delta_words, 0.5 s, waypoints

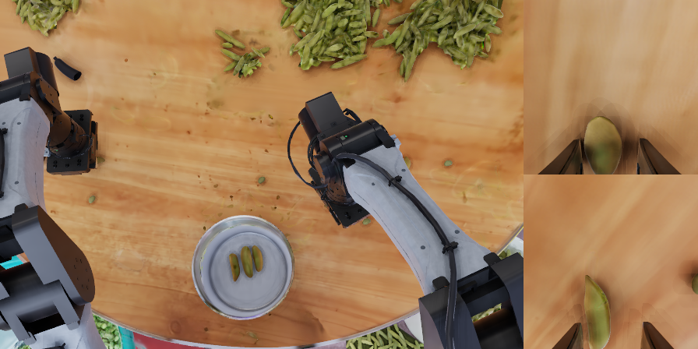R 77 812 176, 1 100 -3, 50 -3 -86, 32. L -348 823 263, 0 100 0, -4 0 100, 32. Camera 836, -6 96 27, 100 6 0

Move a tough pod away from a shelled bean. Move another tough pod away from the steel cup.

R left 2 down 12 away 7 tipaway 1 ccw 1 tipleft 1 open 1 L left 1 down 3 near 3 tipnear 1 open 1
